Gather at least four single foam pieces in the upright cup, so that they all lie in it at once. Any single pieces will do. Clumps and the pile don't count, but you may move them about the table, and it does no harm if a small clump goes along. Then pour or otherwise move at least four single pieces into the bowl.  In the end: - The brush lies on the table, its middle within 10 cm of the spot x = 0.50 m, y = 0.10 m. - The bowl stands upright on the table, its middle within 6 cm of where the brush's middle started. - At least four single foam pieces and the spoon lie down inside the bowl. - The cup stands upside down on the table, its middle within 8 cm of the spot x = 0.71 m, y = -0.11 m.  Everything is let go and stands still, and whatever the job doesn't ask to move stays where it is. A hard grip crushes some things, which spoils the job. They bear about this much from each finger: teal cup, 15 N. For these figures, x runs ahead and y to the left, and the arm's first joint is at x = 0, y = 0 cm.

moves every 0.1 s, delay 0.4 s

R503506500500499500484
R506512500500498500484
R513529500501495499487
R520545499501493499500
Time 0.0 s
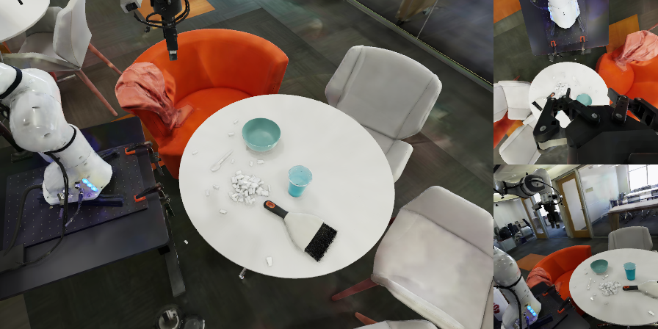C556 R451630435491599494477504597087e352558381

R525561498501489499500
R527570496501487499500
R527575495501485498500
R526576495501484498500
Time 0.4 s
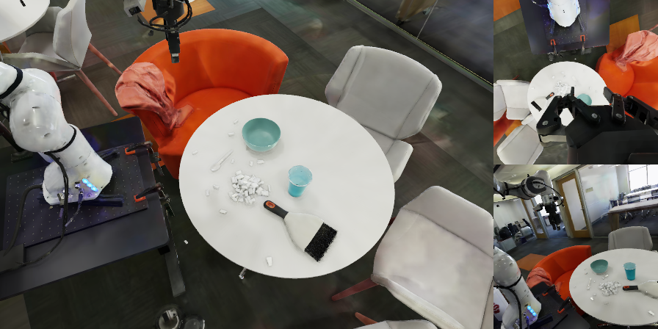C556 R452634436491599494475503597071e354557382

R524575495501484498500
R523574495501484497500
R523574496502484497500
R523574496502484497500
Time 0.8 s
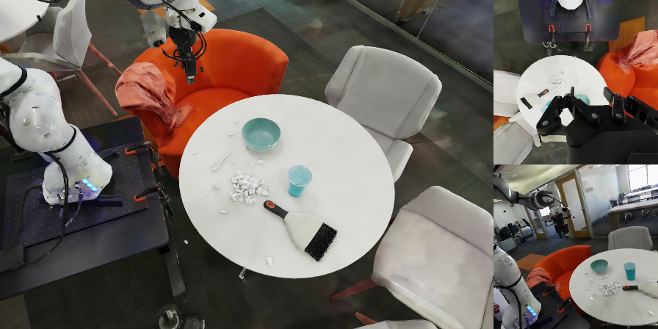C556 R459654436492600495464502593071e362556385

R522575496501483498500
R523575497501483498500
R523576497501483498500
R523577497501484497500
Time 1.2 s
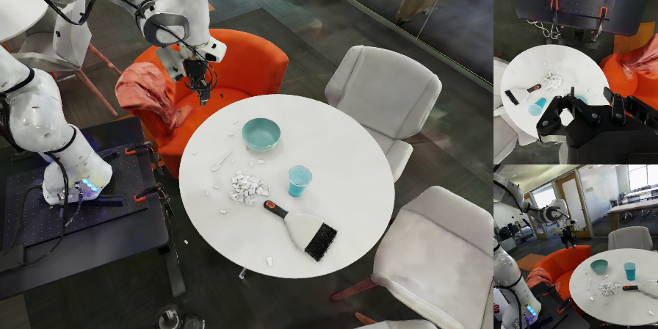C556 R465677435494600497451500587071e374556390

R523577497501484497500
R524577497501484498500
R525575497501484498500
R527573498501485498500
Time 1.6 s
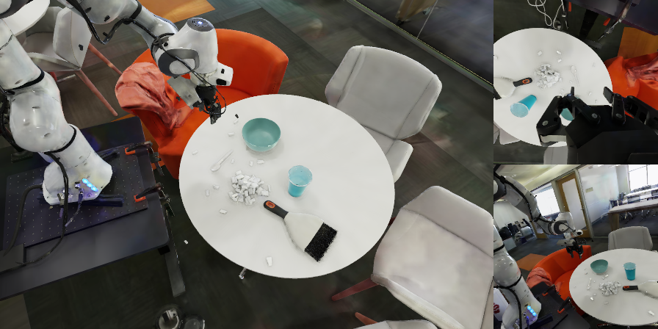C556 R470699435496600498438499579071e391559396

R526567499501487498500
R523561500501489498500
R519550502501492498500
R515542503501494498500
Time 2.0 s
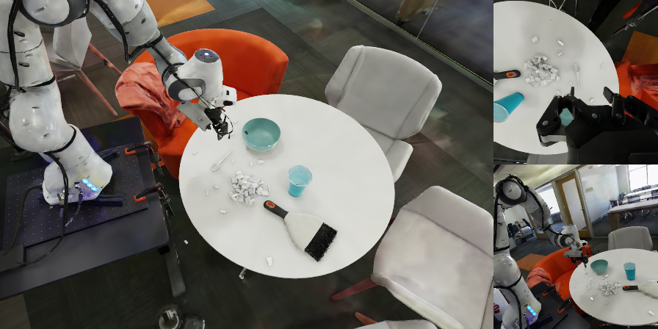C556 R474721434498600499427499569071e408568403

R512529503501496498500
R511519502501497498500
R510510501
R509503500
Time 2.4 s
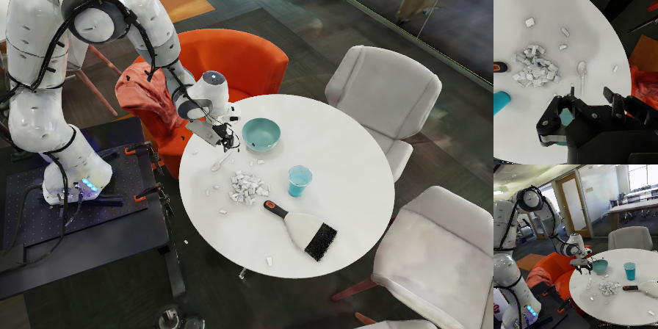C556 R478739434498600499422499562071e422579408

R508500500
R508499500
R507499499
R507499499
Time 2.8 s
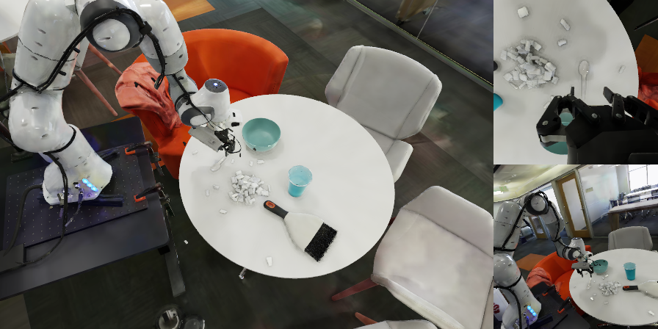C556 R479746434499600500421499561071e427584409

R506499499
R506499499
R506499499
R506499499
R506499499
R505499499
R504500499
hold
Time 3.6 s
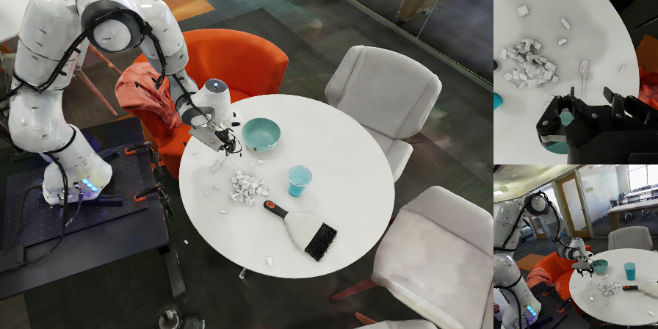C556 R479746434499600500421499561071e427584409

hold
R499501502
R499501503
R499501502
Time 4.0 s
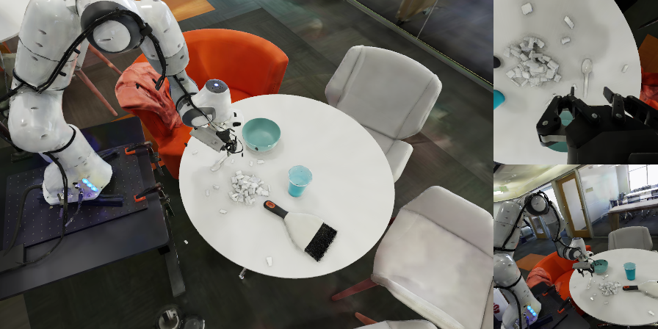C556 R481746434500600500420500560071e428584409

hold
hold
hold
R500507502500501500460
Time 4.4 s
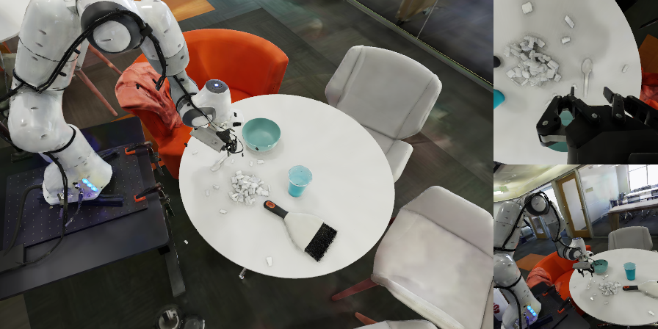C556 R481746434500600500420500560071e428584409

R500515503500501500460
R500526504500501500460
R500533505500501500468
R500535506500501500477
R501532505500501500487
